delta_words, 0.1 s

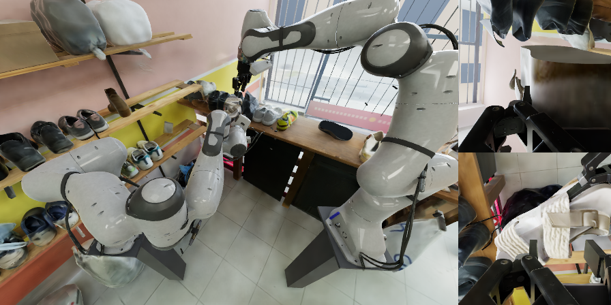R 50 370 869, -16 98 15, -65 1 -76, 55. L 10 492 832, -6 10 99, -99 12 -7, 70. Camera 716, -1 69 72, 100 2 0

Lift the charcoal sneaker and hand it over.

R right 84 down 10 near 13 tipnear 1 cw 16 tipleft 9 open 1 L left 36 up 19 away 17 ccw 5 tipleft 1 close 40
